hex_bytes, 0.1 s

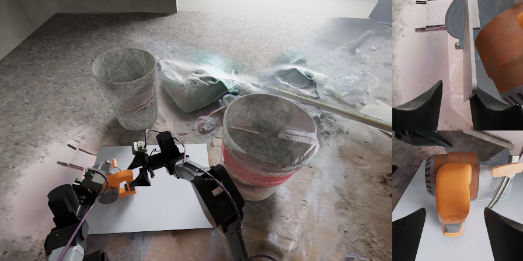R -232 726 359, -94 13 -31, -30 9 95, 75. L -392 724 295, -25 49 84, 84 54 -7, 33. Camera 849, 2 77 63, 100 -3 0

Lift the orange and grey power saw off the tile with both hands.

8028038238008008002627FE7F981B800800800A19
